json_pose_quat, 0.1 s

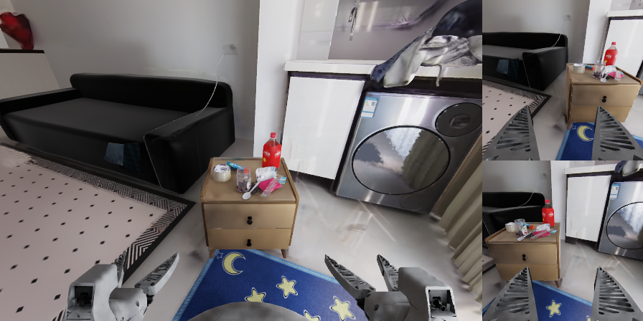R 333 -250 427, 93 1 -38, 2 -100 0, 119. L 336 254 426, 93 0 -36, 0 -100 1, 119. Base. Camera 36 24 879, 87 1 -50, 1 -100 0
{"right": {"position": [0.333, -0.250, 0.427], "rotation": [0.004, -0.829, -0.007, -0.559], "gripper": 0.119}, "left": {"position": [0.336, 0.254, 0.426], "rotation": [0.003, 0.826, 0.002, 0.564], "gripper": 0.119}, "base": [0.000, 0.000, 0.000]}

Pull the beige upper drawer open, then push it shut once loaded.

{"right": {"position": [0.338, -0.248, 0.421], "rotation": [0.005, -0.832, -0.005, -0.555], "gripper": 0.080}, "left": {"position": [0.340, 0.253, 0.423], "rotation": [0.004, 0.828, -0.002, 0.561], "gripper": 0.079}}
